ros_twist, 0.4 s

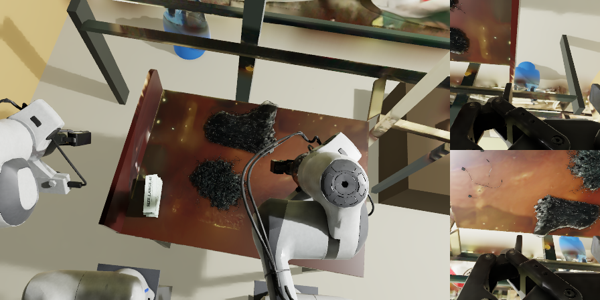R 345 -202 371, 39 1 -92, -3 100 0, 80. L 355 356 409, 48 -2 -88, -1 100 -2, 88. Camera 62 -39 1163, 36 2 -93, 10 -99 2

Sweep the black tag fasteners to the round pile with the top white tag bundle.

right_twist: {linear: {x: -0.016, y: 0.247, z: -0.101}, angular: {x: -0.03, y: 0.30, z: 0.04}}
right_gripper: {position: 0.075}
left_twist: {linear: {x: 0.018, y: 0.130, z: 0.017}, angular: {x: 0.00, y: 0.00, z: 0.00}}
left_gripper: {position: 0.088}
